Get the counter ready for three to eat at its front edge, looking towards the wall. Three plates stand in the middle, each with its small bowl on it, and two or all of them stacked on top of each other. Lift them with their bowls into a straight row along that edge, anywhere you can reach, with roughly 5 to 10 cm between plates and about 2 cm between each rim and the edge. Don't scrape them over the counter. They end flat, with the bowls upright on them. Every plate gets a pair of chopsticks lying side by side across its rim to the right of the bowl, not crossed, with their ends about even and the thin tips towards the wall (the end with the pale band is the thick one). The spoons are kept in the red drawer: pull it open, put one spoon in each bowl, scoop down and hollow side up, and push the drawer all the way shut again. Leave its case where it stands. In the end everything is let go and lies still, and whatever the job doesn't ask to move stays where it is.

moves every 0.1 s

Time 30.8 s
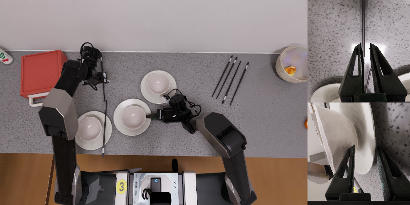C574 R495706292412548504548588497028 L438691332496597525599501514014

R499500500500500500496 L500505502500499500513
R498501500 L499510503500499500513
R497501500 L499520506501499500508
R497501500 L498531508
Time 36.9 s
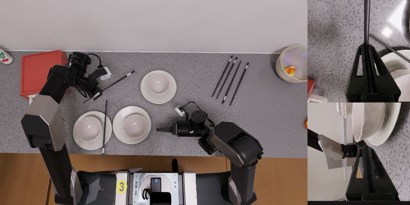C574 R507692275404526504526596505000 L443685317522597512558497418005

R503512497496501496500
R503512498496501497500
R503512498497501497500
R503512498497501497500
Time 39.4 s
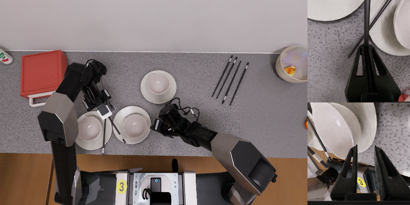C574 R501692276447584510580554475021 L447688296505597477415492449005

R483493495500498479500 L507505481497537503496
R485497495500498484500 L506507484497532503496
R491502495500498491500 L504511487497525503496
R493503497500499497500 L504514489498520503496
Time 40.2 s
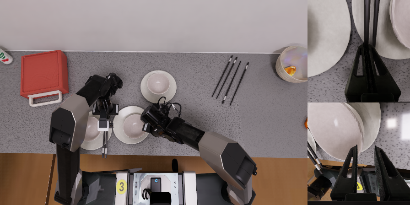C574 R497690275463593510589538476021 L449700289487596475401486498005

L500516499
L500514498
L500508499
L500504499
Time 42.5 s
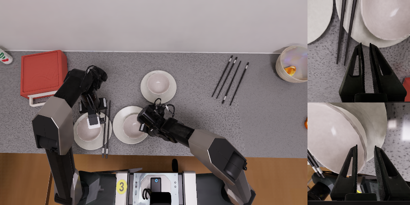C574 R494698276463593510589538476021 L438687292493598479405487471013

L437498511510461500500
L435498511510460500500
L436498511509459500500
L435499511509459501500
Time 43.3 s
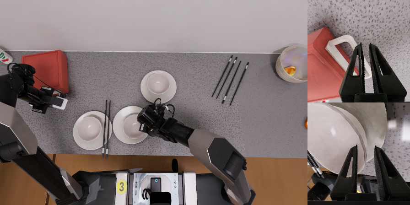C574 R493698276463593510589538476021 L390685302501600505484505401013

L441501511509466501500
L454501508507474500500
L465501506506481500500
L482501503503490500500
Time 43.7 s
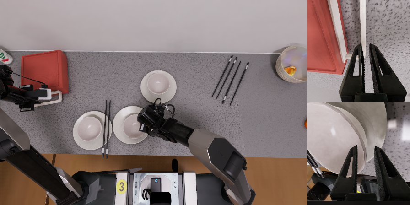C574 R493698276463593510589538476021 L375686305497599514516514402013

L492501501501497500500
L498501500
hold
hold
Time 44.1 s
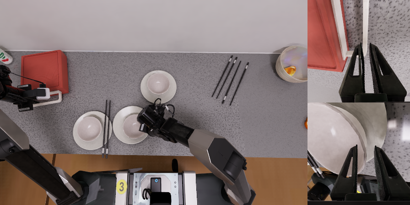C574 R493698276463593510589538476021 L374685305497599514518515403013

R500500500500499500479 L499501499500499500521
R500500500500499500479 L499501499500499500521
R500500500500500500490 L499500500500499500513
hold
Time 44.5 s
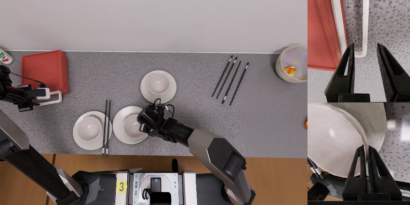C574 R494699276464593510590537476005 L374686305497599514518515403033

hold
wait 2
R499495500 L500505500
R499491500 L500511501
R499488501 L500520501
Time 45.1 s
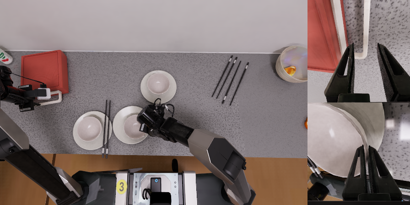C574 R494698276465593509590536476005 L373688306497599515519516403033

R496484502 L500526502
R490486507 L501531502
R485490510 L501532502
R485499509 L501528502
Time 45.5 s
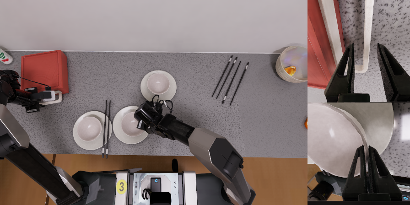C574 R491694279464593510590537476005 L372699307497599515519516403033

R488505507 L501523501
R493509503 L502512501
R495509501 L502505500
R497509500 L502500501
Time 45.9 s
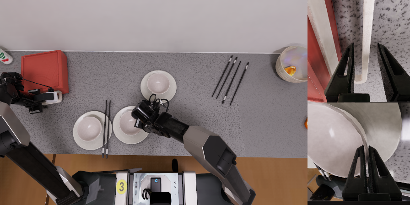C574 R489697280465593509590537476005 L372703307497599514520515403033

R498508500 L502500501
R499504500 L502500501
L502500501
hold
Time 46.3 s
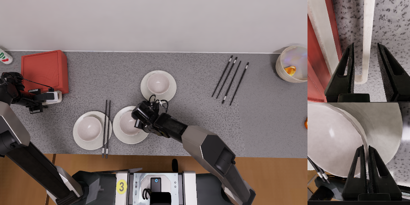C574 R489699280465593509590537476005 L372703307497599515519515403033

hold
hold
hold
R499500500500500500520 L500500500500500500466
R499500500500500500520 L500500500500500500466
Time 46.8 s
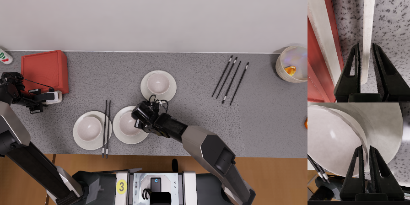C574 R489699280464593509590537476015 L372703307497599514519515403015

R500500500500500500515 L500500500500500500480
L500500500500500500491
L500500500500500500491
L500500500500500500491
hold
R503494499 L501500495
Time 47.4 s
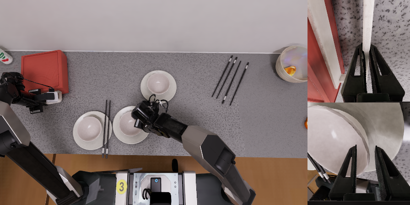C574 R488699280464593510590537476023 L372703307497599514519515403010

R505487498 L502500491
R509482499499499502500 L504501483
R510479501499497505500 L504500477
R515488505497494512500 L506501470
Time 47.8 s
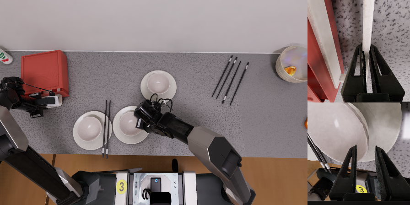C574 R490693278458591505589542480023 L374703301496599515519515403010

R519499510495492518500 L507501466
R526508516497490524500 L509501463
R530512520499489529500 L509500462
R533514519502491528500 L509500462
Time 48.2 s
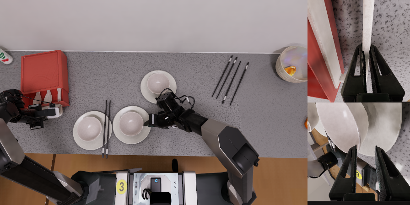C574 R496695281428569491570572496023 L376703288496599515519515403010

R532515519504493526500 L509501462
R524514515505495520500 L509501462
R519514512504497513500 L509501462
R512511506501499506500 L508501464
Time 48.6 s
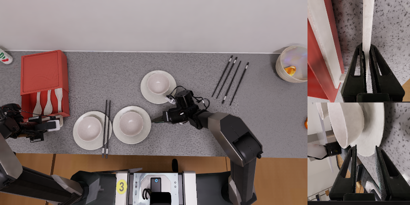C574 R503697285413549489548587507023 L379703275496599515519515403010

R506507504 L508501467
R503504502 L507500473
R502502501 L506500478
R502502501 L503500487
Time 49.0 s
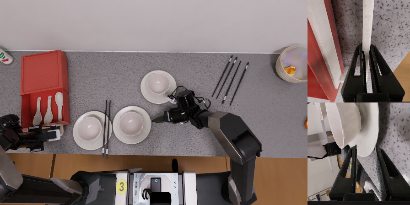C574 R504698286413548489548588507023 L380703266496599514519515403010

R502502501 L502500494
R501502501 L501500498
L501501498
L501501498
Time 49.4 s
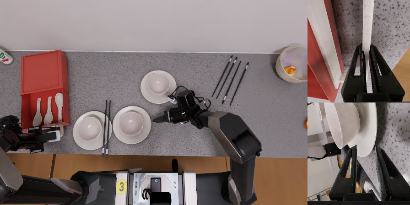C574 R504698286413548489548588506023 L381703266496599514519515403010

L501500498
L501500498
L501500498
hold
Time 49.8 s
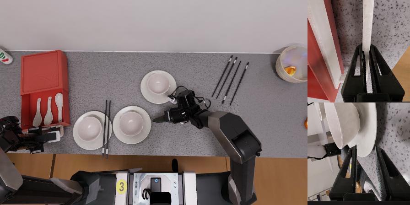C574 R504698286413548489548588506023 L381703265497599514519515403010

hold
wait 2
L501500500500500500523
L500500500500500500523
L500500500500500500517
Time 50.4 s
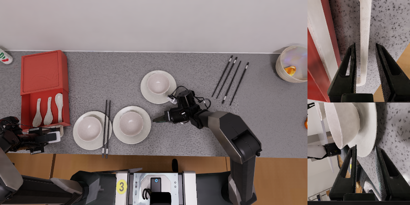C574 R504698286413548489548588506023 L381704265497599514519514403030

L499500502
L499500502
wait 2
R497504500 L499493499
R494508500 L500485498
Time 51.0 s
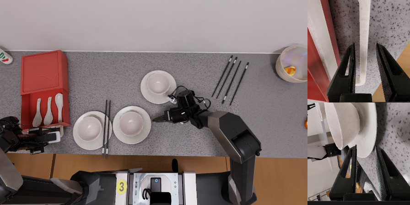C574 R504699287413548489547588506023 L382702265498599513519513403031

R489514498 L500470497
R485518496 L499459496
R483516494 L499461503501493500500
R484512494 L500468509501486498500
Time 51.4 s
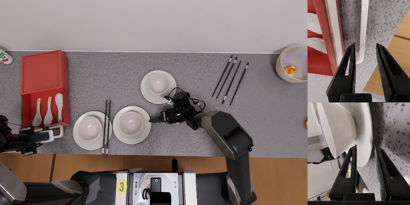C574 R499704286413548490547588505023 L382689264498599513526513404031

R486508495 L503482518500477495500
R486506496 L505492524499470493500
R486505496 L507499529497468492500
R486504496 L507500530496466492500
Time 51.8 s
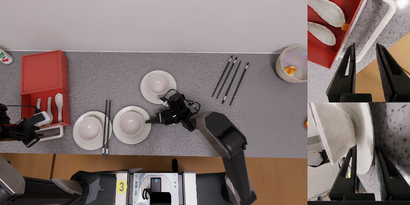C574 R495706286413548489548588505023 L383685272502599511567507426031

R491503497 L507500532496466493500
R495501498 L507500532496466493500
R498500499 L508500531495466494500
R498499500 L508500531494465494500
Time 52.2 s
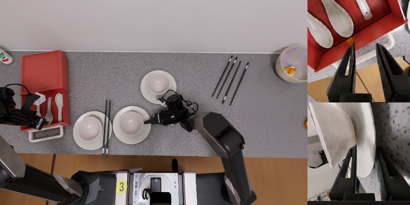C574 R494707285413548489548588505023 L386685284506600507596496471031

R498499500 L507500530494468495500
R498499500 L506500528494470496500
L505501522495478497500
L504501517497485498500
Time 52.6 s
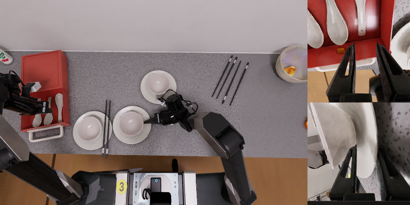C574 R493706285413548489548588506023 L388685293509600503599490510031

L503501509498492499500
L502500504
hold
hold
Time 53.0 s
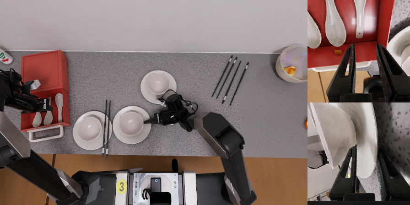C574 R493706285413548489548588506023 L389684294510599503598490514031

hold
hold
R500500500500500500477 L501501500500500500496
R500500500500500500477
R499499499500500501488
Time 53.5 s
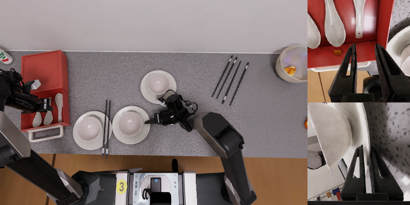C574 R493707285413548489548587505007 L389685294510599502598490514028

R500500499500500500494
R500500500501500500494
R500500500500500500494
R501498499500500502494 L500506501
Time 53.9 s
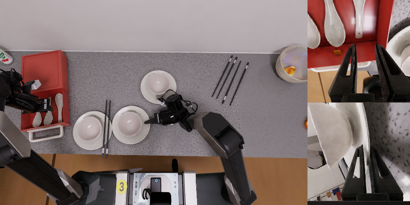C574 R493707285413548489547588506006 L389685294510599502598490514028

R501496499499500505494 L500511501
R503492500498500509495 L501522501499502500500
R506490501498500512495 L502530501
R510489498499500512495 L502537499
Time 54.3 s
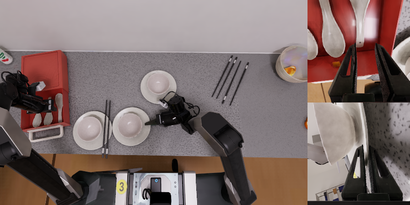C574 R494705284409539488538592503006 L389693296510599503599490513028

R513489498501502509495 L501540498
R518491493501502505495 L500533497
R522492490501502503495 L501526497
R523492488500503503495 L500518498
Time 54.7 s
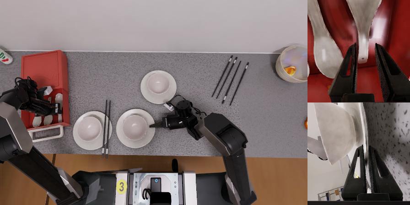C574 R500704280406534491534594502006 L389705295510599502599490513028

R523492489501503503495 L500515499
R520494490501502500495 L500509499
R517495492501502498495 L500504499
R511498497501502494495
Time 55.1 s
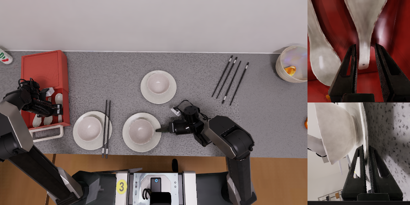C574 R507705275408538494538593501006 L389708295510599502599490513028

R506500500502501492495
R502500502502500492495
R501501503502501491495
R500500503501501495495
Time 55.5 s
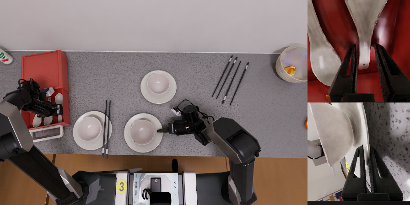C574 R508706275412547494547588502006 L389708295510599502599490513028

R500500502
R500500503
R500500503
R500500503
R500500503
R501500502
R501500502
R501500502
hold
R500501501500500499523 L500500500500501500472
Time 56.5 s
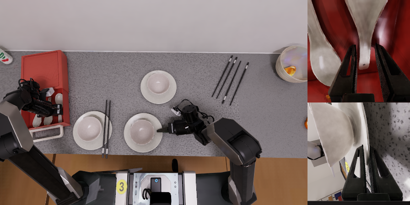C574 R508706276413548495548588502008 L389708295510599502599490513021

R500501501500500499523 L500500500500501500472
R499498498500499501517 L500500500500500500486
R500499498 L500500500500500500487
R500500498 L500500500500500500487
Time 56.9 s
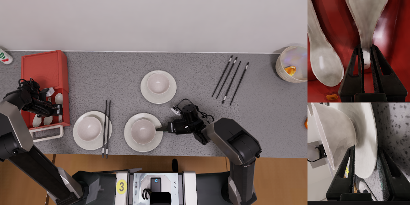C574 R508706276413548496548587503027 L389708295510599502599490513014

R501500498 L500500500500500500487
hold
R507496499 L500495500
R514492500 L500489499
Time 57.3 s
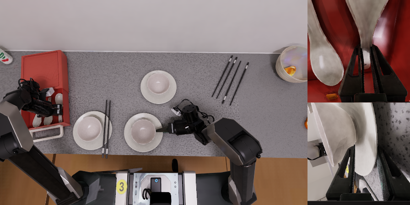C574 R509705275413549494548587503027 L389707295510599501599490513014

R522483503 L500476499
R527476506 L500465499
R524467510501503500500 L499456501
R520461514501505500500 L499455501
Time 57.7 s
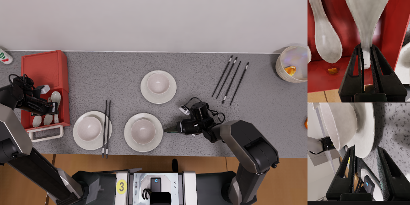C574 R518698276414550494550587500027 L390695294511599500599489512014

R517470531503511500500 L499463501
R519484544504516500500 L499472501
R524499559503523499500 L499485500
R527508567501527499500 L499493500
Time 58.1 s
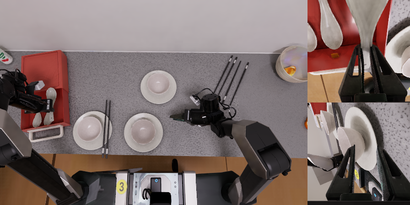C574 R525692292415550515549587491027 L390687294510599501599490512014

R527511567501527500500 L499497500
R526513562500525501500 L499497500
R520512546500519501500 L499498499
R515510534500513500500 L499498499
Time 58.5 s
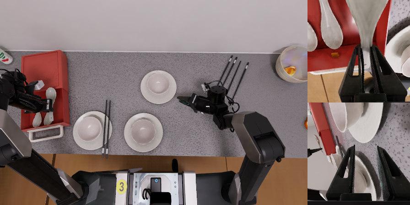C574 R533695313422548540543587478027 L390687294510599501599490512014

R508507518500507500500
R504503509
R502502503
R502501502
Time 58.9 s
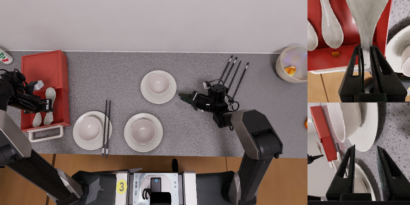C574 R534696316424548543542588477027 L390686294510599501599490512014

R501501502
R501501502
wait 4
R497504502 L504495497
R494508504 L509489493
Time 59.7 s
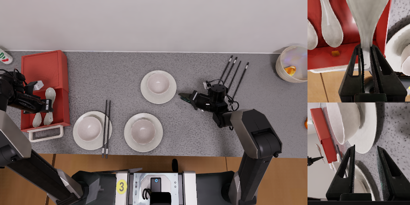C574 R534697317424548544542588476027 L390685293510600501599490512014

R488517507 L516484487498508502490
R483523509 L522482483495515504490
R480522508 L525488483492525506490
R481519506 L523494484489533508490
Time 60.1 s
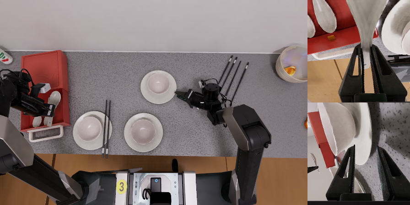C574 R530703321425548545542588476027 L396679287501600492599498488014

R482512505 L523498484486538509490
R483509505 L524499483485542510490
R484507504 L525499483485543510490
R485507504 L525498482485543510490
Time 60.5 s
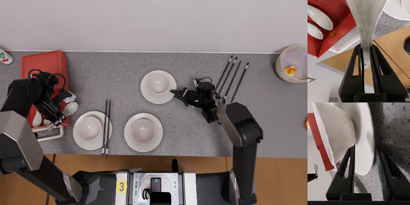C574 R525706324425548545542588476027 L404678280477595478576503435014

R490506501 L524498482485542510490
R494504499 L523498483485540510490
R497502498 L520502486487533509490
R497502498 L517506488489527507490
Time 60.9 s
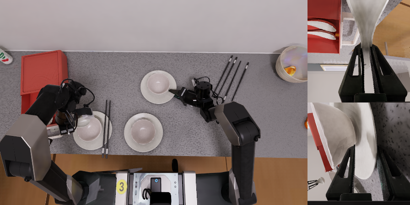C574 R524706324424548545542588477027 L411678274454586478536495407014

R497502497 L511520492493517504490
R497502497 L507531496496510502490
R498502498 L503531497498504502490
R499501499 L501528498
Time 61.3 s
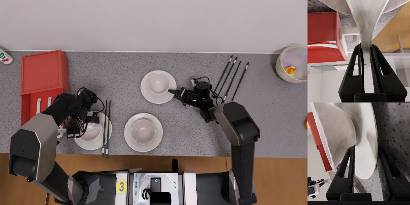C574 R523706324424548544542588477027 L413687273449584481524493403014

L501521499
R500501499 L501517499
R500501499 L501510499
L500505499
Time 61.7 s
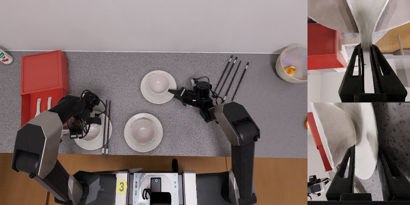C574 R523706324424548544542588477027 L413692273449584481524492403014

L500502500
hold
hold
hold
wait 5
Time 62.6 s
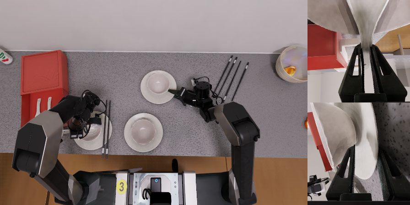C574 R523706324424548544542588477027 L413693273449583481524492403014

R500500500500500500473 L501500500500500500517
R500501500500500500473 L501500500500500500517
R500498501501500500485 L500500500500500500514
R499495502501500501493
